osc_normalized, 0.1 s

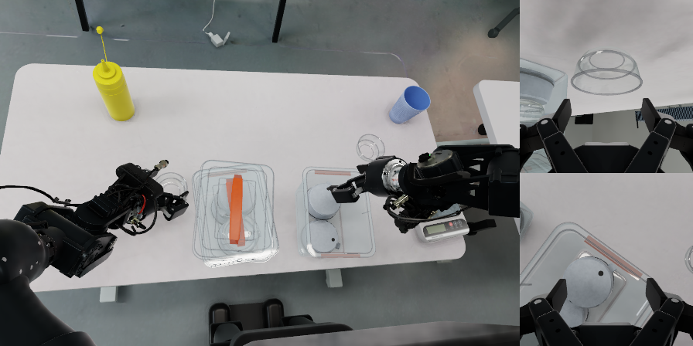R 378 -138 154, 30 18 -94, 54 -84 1, 87. L 408 255 56, 54 -46 -70, 65 76 -1, 87. Camera 138 200 851, 34 -18 -92, -7 -98 17

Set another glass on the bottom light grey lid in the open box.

[0.062, -0.074, -0.007, 0.000, 0.002, -0.040, -1.00, 0.000, 0.000, 0.000, 0.000, 0.000, 0.000, -1.00]
